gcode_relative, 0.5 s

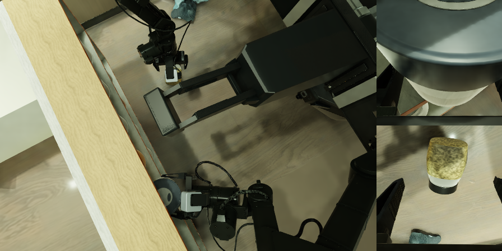R 260 -264 156, 2 8 -100, 92 -39 -1, 100. L 469 148 377, 83 -47 -29, -49 -87 0, 86. Camera 382 118 1055, -8 -16 -98, -89 46 0

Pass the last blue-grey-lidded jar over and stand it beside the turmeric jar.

T1 G91 G1 X-7.8 Y-22.5 Z-19.2 A-2.9 B0.3 C-4.4 S101.0
T2 G91 G1 X35.8 Y2.4 Z-25.6 A3.2 B5.0 C5.2 S66.2
